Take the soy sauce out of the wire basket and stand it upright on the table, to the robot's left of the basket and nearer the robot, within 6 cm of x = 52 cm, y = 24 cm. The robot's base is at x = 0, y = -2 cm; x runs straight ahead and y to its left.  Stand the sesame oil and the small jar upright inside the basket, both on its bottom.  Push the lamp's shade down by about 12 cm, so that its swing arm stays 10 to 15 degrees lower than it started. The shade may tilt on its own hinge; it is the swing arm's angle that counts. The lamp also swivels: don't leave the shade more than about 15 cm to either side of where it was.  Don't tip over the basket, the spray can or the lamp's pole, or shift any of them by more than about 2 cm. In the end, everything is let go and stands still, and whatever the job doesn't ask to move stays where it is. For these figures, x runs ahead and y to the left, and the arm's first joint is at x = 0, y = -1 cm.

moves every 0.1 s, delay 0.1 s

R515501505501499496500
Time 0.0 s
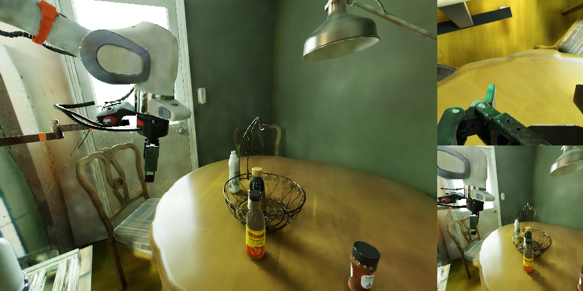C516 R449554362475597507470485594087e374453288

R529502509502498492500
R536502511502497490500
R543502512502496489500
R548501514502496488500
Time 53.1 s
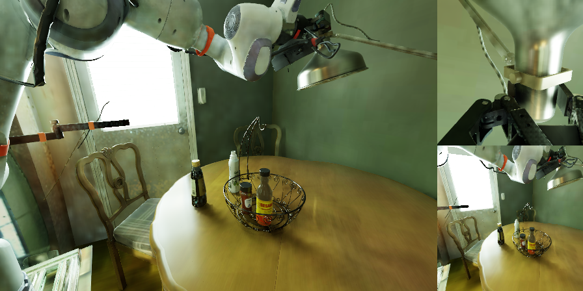C516 R587457415588496547455523586048e444470332

R493522496497499503490
R493522496497499503490
R493522496497500503490
R493522497497500503490
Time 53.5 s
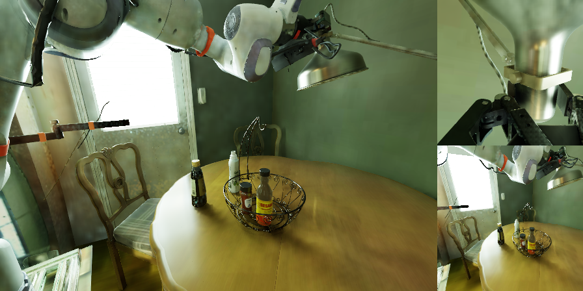C516 R587458414588496547455523586048e444470331

R494520499497500503490
R495517499498500502490
R496513500
R497509501
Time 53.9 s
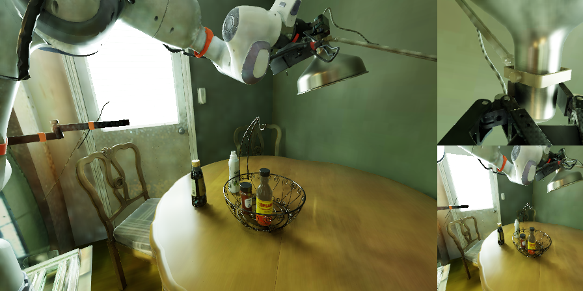C516 R586462413588499547454524586048e443469330

R499504502
hold
R500498502
R500497502
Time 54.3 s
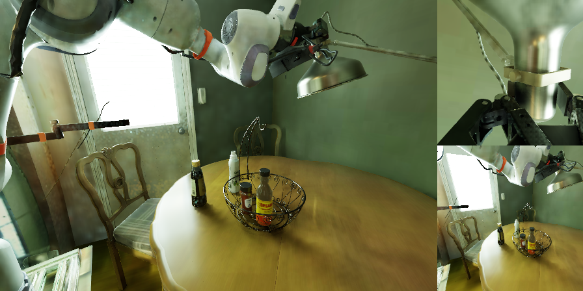C516 R586463413588499547454525585048e442468330

R500497502
R500497502
R500497502
R500497502
R500497502
R500497502
R501497502
R500497501501500500539
R500497501501500500539
R489490495501500505539
R479482490501500509532
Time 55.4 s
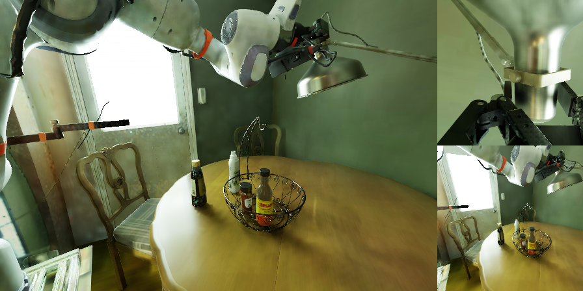C516 R585464413588500547454523586063e440467330

R464470482501499515524
R458469480500499516515
R457470475500499515507
R468483478500500511500
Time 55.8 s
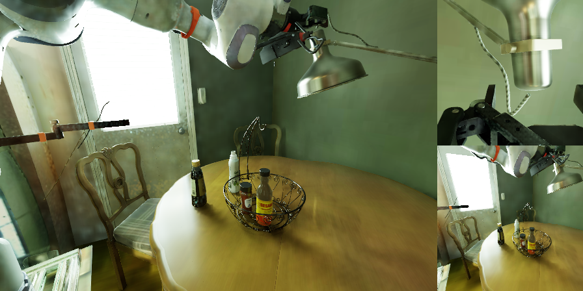C516 R577454411587510548451515586087e431461329

R481497482500500507500
R492507488500501505500
R498510492
R500507496
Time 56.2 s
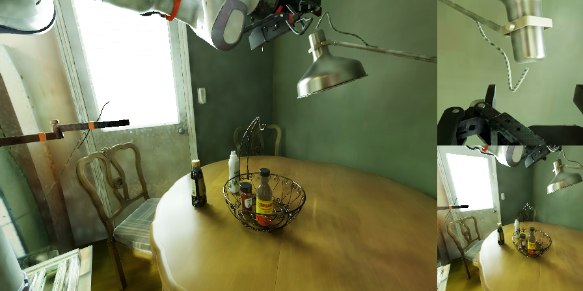C516 R572452408586515548450511586087e423457327

R499503498
R499500498
R499499498
R499498498
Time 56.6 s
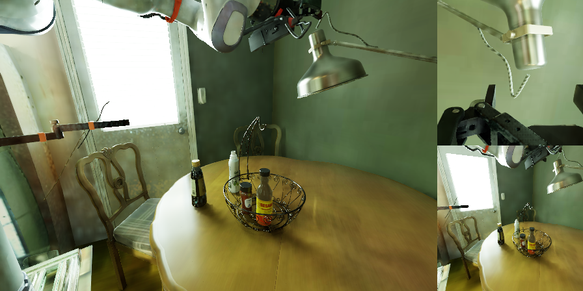C516 R573453407587516547451511586087e422457327

R499499499
R498499499
hold
hold
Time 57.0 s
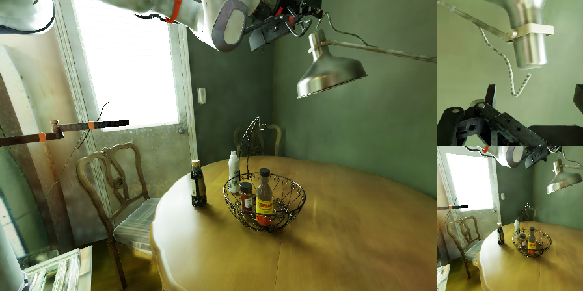C516 R572453407587516547451511586087e422456327

hold
hold
hold
hold
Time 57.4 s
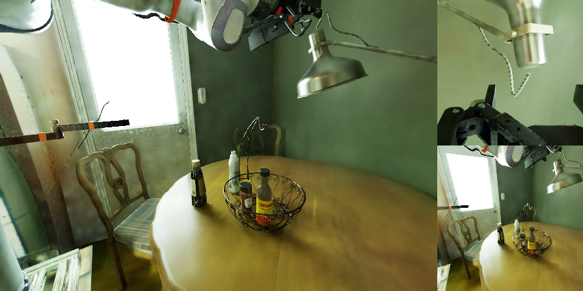C516 R572453407586516547451511586087e422456327

hold
hold
hold
hold
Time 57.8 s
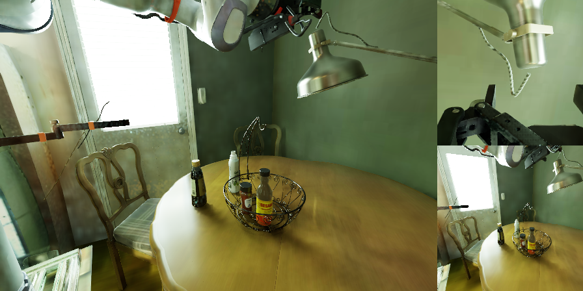C516 R572453407586516547451511586087e422456327

hold
hold
hold
hold
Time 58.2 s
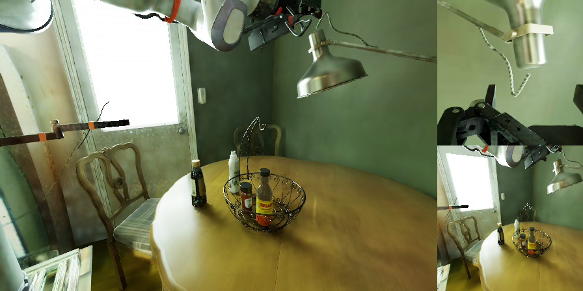C516 R572453407586516547451511586087e422456327

hold
hold
hold
hold
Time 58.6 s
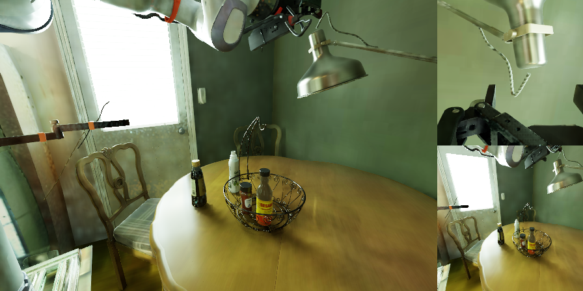C516 R572453407586516547451511586087e422456327

done
